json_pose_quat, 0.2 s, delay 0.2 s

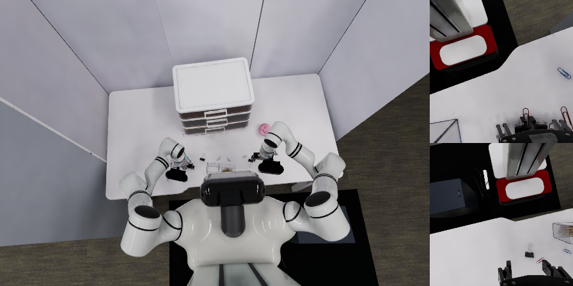R 266 -180 139, 0 -1 -100, 19 98 -1, 58. L 290 188 9, 0 -1 -100, 27 96 -1, 9. Camera -20 41 1324, 31 -1 -95, -7 -100 -1
{"right": {"position": [0.266, -0.180, 0.139], "rotation": [0.000, 0.094, 0.996, -0.003], "gripper": 0.058}, "left": {"position": [0.290, 0.188, 0.009], "rotation": [0.001, 0.135, 0.991, -0.006], "gripper": 0.009}}

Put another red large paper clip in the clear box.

{"right": {"position": [0.265, -0.180, 0.139]}, "left": {"position": [0.285, 0.169, 0.040], "rotation": [0.004, 0.159, 0.987, -0.002], "gripper": 0.003}}
